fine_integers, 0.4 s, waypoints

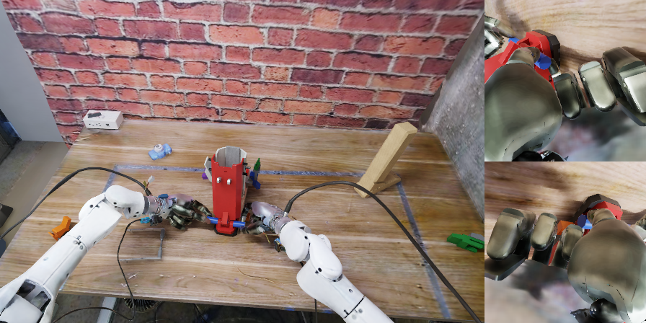R 540 9 44, 2 64 -77, -99 14 9, 15, tips 3 -149 242, 3 -172 244, 12 -136 156, 36 -137 150, 50 -146 133. L 550 110 41, -40 -86 -32, 65 -2 -76, 15, tips -38 158 225, -38 185 224, -16 150 130, 6 152 125, 21 163 111. Camera 35 -25 880, 68 4 -74, 7 -100 0
54030,938,4442,-16647,19805,6968,1490,292,-14858,24212,258,-17153,24404,1209,-13629,15581,3614,-13725,14978,4994,-14590,13271,55013,11022,4134,12560,21137,-17528,1479,-3777,15819,22534,-3797,18501,22422,-1603,15004,13027,582,15166,12482,2092,16324,11100

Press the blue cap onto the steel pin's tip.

53843,725,4642,-16647,19805,6968,0,289,-14852,24215,258,-17155,24405,1211,-13625,15587,3609,-13732,14967,4993,-14591,13271,54813,11009,4134,12633,21072,-17657,0,-3785,15790,22551,-3791,18482,22416,-1596,14993,13043,577,15173,12471,2092,16324,11099
